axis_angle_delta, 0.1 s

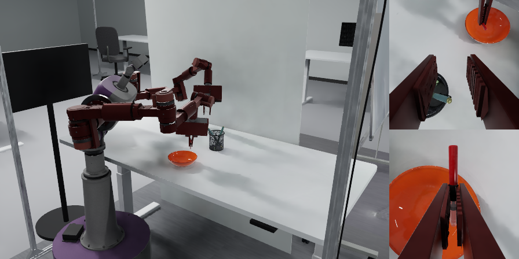R 405 35 105, -10 32 -94, 99 11 -6, 4. L 478 212 225, 2 -66 -75, -100 -4 1, 25. Camera 602 -1715 827, -9 93 -34, 99 10 0

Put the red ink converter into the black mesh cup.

right position: 3.7 3.0 2.3; rotation: 0.84 -0.14 -0.53 15.0; gripper: 0.0
left position: 1.1 -4.3 -1.6; rotation: -0.31 -0.01 -0.95 9.8; gripper: 2.4
